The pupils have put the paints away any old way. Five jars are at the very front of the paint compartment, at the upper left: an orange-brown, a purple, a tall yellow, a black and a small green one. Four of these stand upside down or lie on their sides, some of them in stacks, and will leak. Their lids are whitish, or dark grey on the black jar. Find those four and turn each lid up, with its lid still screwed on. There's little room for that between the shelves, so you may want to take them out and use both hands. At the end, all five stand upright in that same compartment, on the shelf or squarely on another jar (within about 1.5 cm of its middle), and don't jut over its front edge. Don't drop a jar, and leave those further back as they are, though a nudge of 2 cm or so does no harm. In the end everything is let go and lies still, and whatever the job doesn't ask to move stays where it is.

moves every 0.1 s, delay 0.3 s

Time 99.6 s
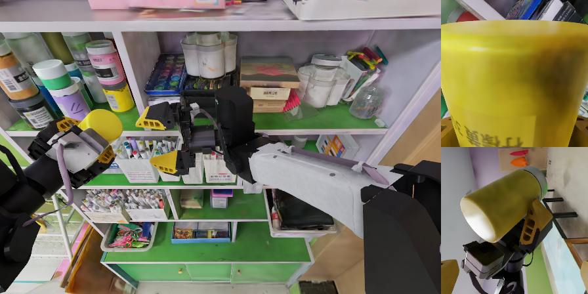C544 R461570324400502493503600495094 L434569331524507597554582481065

R495489499 L503488490509502517490
R497493500 L503489490507502509490
R499496500 L503489490506502505490
L503489490505502502490
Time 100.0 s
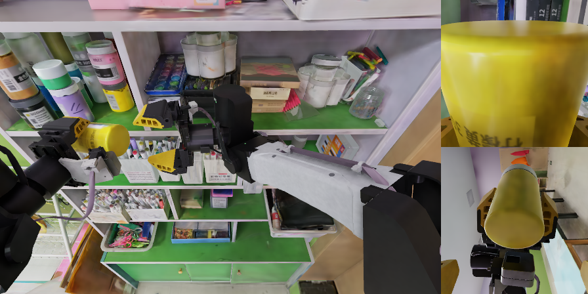C544 R460569324400501492502600497094 L434569331524507597507599491065

L503490491504502501490
L502493494
L501498497
hold
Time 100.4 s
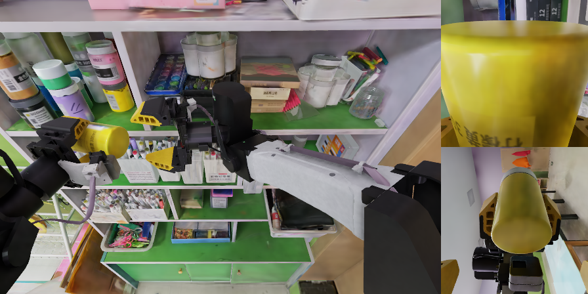C544 R460567324400501493501600498094 L434567329525505597501600495065

L499502500
hold
hold
hold
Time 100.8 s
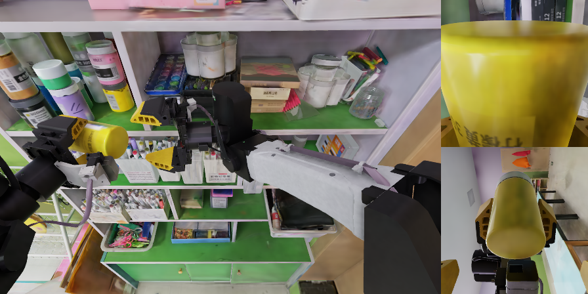C544 R460567324400501493501600498094 L435566328526503596500600497065

hold
R488498498
R476497497
R478499497
R479503499
R481505503498502498500
R481504504498502498500
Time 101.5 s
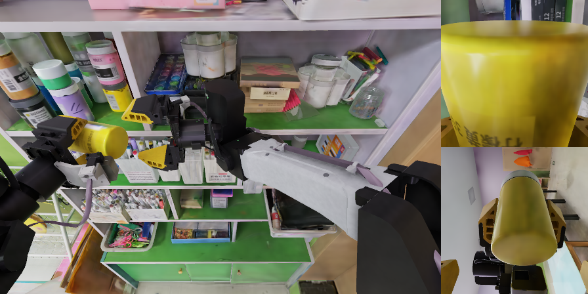C544 R455565323400500491500600500094 L435566328526503596500600497065

R485504501
R488504501
R490504502
R490505503
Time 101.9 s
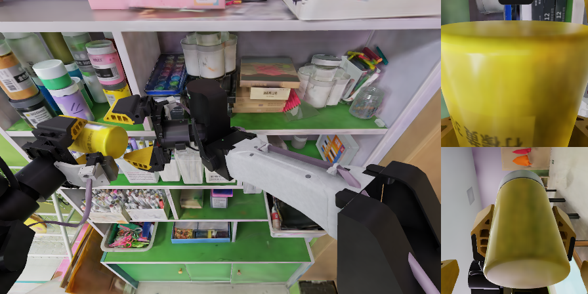C544 R447565322400501491501600498094 L435566328526503596501600496065

R491506502
R491506502
R491506501
R493505501
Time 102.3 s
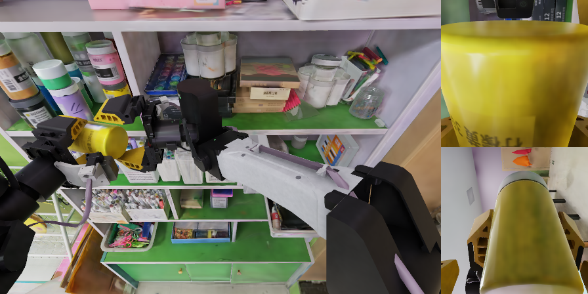C544 R445565322400501492501600499094 L435566328526503596501600496065

R496505501
R498505502
R499505503499501499460
R499505502499501499460
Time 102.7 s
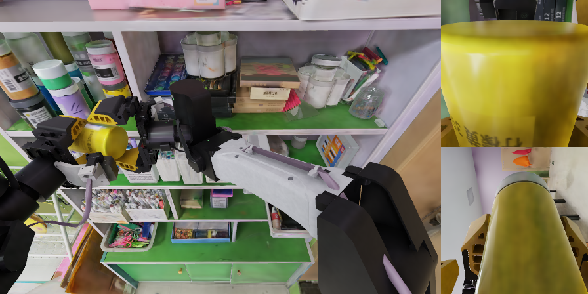C544 R442565322400501492501600499094 L435566328526503596501600496065

R500504502499500499480
R500501501500501500488 L501502501
R500500501500501500488 L501502501
R501501501500501500488 L501502501
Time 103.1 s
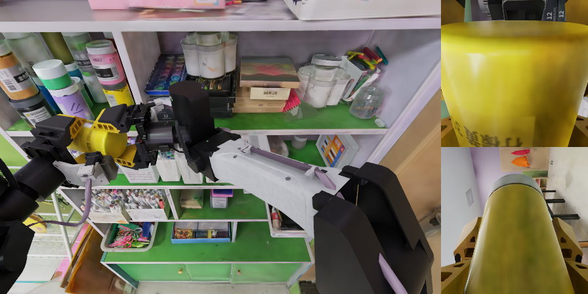C544 R442566322400501492502600497065 L435566328526502597501600498065

L501502501
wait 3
L500501500500500500530
L500501500500500500530
L500501500499500500519
R501496497
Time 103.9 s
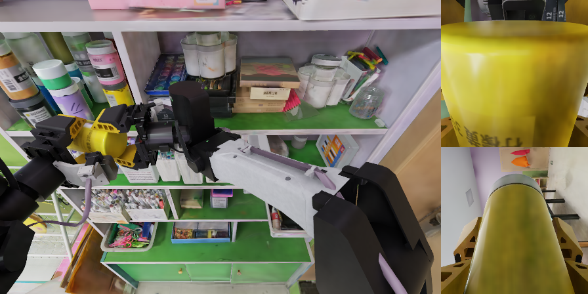C544 R441567322400502492502600497065 L435566328526502597501600497070

R501493496502498501490
R501493496502498501490
R501493496 L496499486
R501493497 L493499471
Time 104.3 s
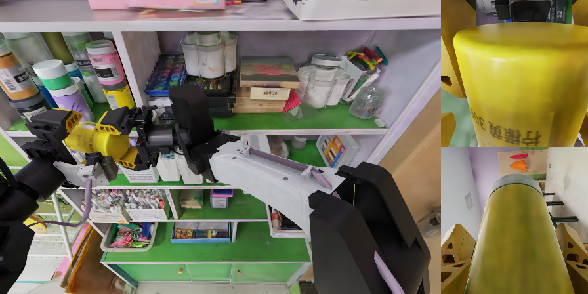C544 R441569324400503495503600496065 L435566328526503597501600497094

R501493497 L491499459
R501493497 L497507469
R501493497 L499513471498504499500
R501493498 L497516467497504499500
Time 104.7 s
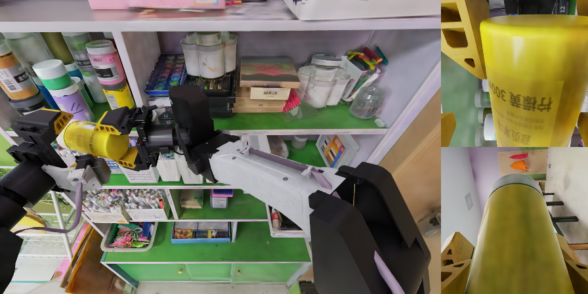C544 R441569324400503495503600496065 L432563322523502597501600498094

R501493498 L495515461497503499500
R501494499 L501511473494505482500
R501493499 L506512488490506464500
R501493499 L506514497486506449500
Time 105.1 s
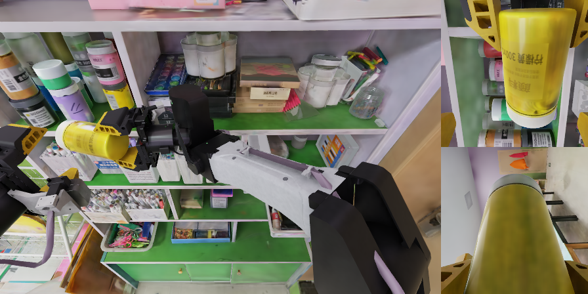C544 R441569323400503494503600496065 L428562309521500598500600500094

R501494500 L502516500483504441500
R501494500 L501515500482503437500
R501494499 L500515500482502435500
R501494499 L499515501482502434500
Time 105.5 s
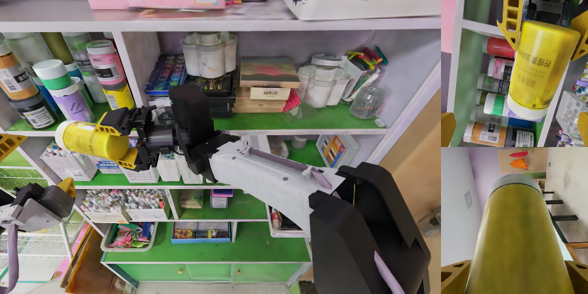C544 R441569323400503493503600496065 L429561306525499597534594492094

R501494500 L499515501481502434500
R501494500 L501514507484501444500
R501494500 L502513512486501453500
R501494499 L502513517488501461500
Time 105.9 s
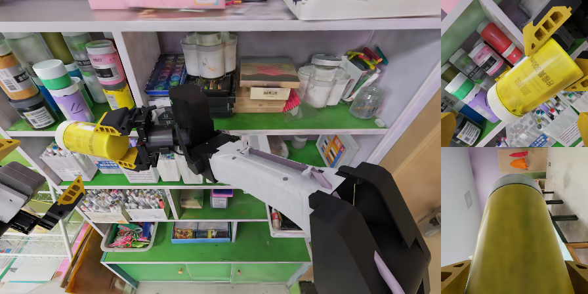C544 R441569323400503493503600496065 L429561306526499597576563481094

R500494499 L501511519489499465500
R500495499 L499508514487499453500
R500496500 L497504508484498440500
L497503504481498429500
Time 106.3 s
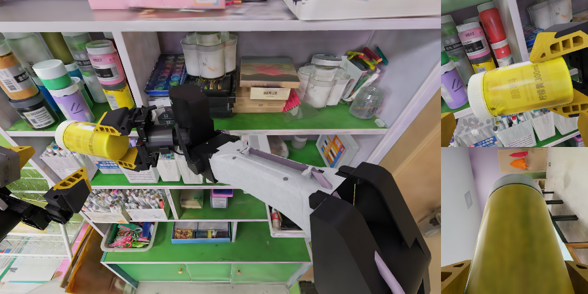C544 R441568323400502493503600497065 L430564310528500596595516472094

L499502503481499424500
L499502503480499422500
L499502502480500420500
L499502502480500420500
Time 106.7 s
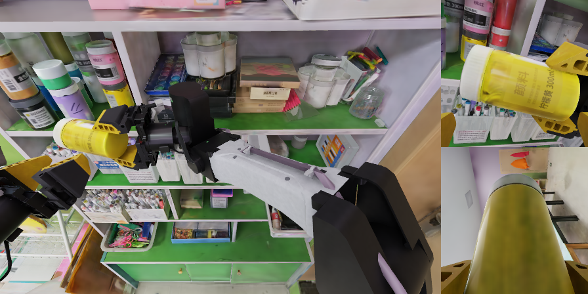C544 R441567323400502493502600497065 L430566311526501596586454477094

L499502502480500419500
L499503515485501442500
L498505526490502465500
L498505523495501483500
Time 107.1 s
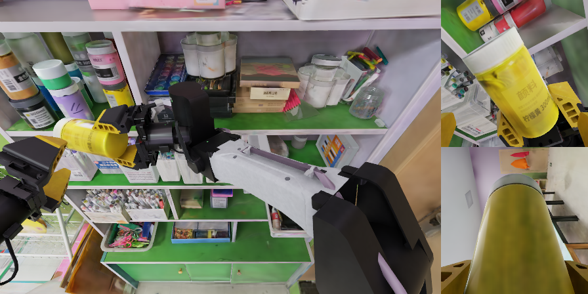C544 R441567323400502493502600497065 L430566311526500597538408490094

L499501522498500492500
L502494521
L502495522
L500497518
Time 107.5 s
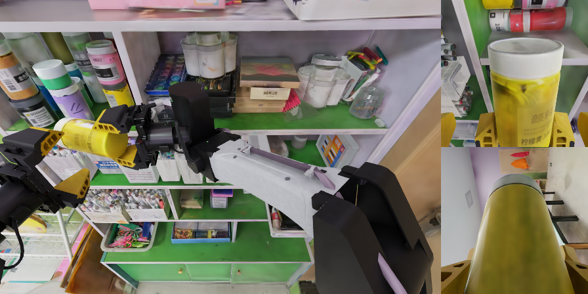C544 R441567323400502493502600497065 L430569317528502596500400502094

L499496515
L500495514
L500495513
L501495512
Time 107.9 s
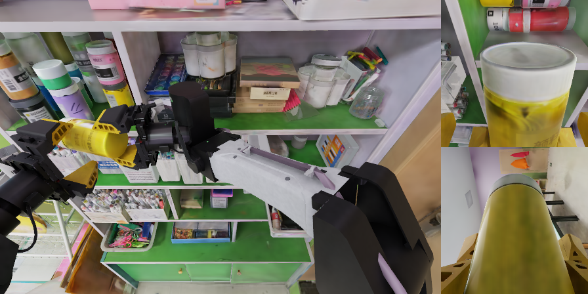C544 R441567323400502493502600497065 L432569323529502596498400502094

L501495512
L501495513
L500495511
L499495508
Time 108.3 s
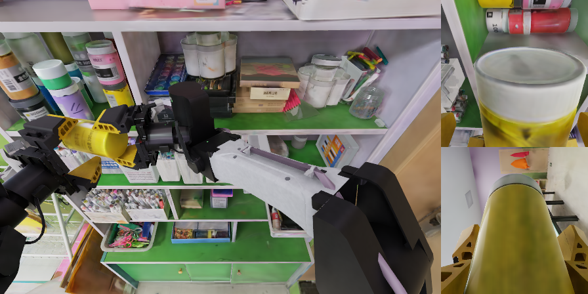C544 R441567323400502493502600497065 L432569326528502596498400502094

L499495505
L499495504501499501460
L499495504501499501460
L500496504501500501479
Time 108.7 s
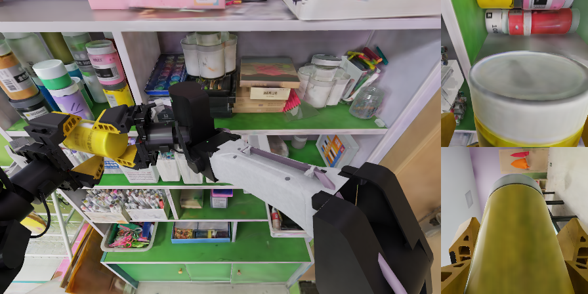C544 R441567323400502493502600497065 L433569328528502596498400503094

L500500504500500500488
L500500503500500500488
L499500502500499500488
R499500498
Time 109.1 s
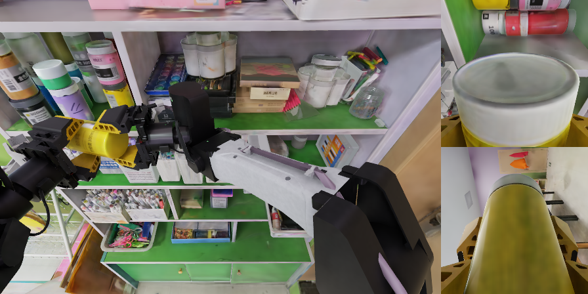C544 R442567323400503494503600497065 L433568329528501596499400502065

R499501498
R499501498
R499501498 L499502501
R499501498 L499502500
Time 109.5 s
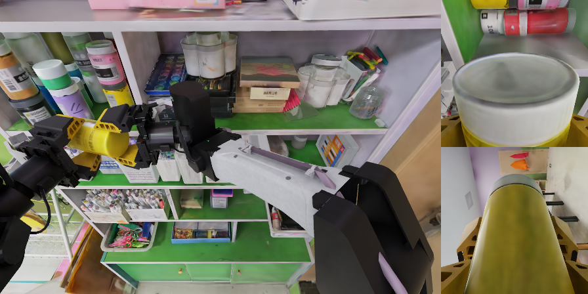C544 R442567324400502494502600497065 L433567329528501596499400501065

R499501498 L499502500
R499501498 L499502500
R499501498 L499502500
R499501498
R499501498 L499502500
R499501498 L499502500
R499501498 L499502500
R499501498
R499501498499499500530
R499501498499499500530
R500504499498499499518
R501509503497500498500 L503495497502502502490
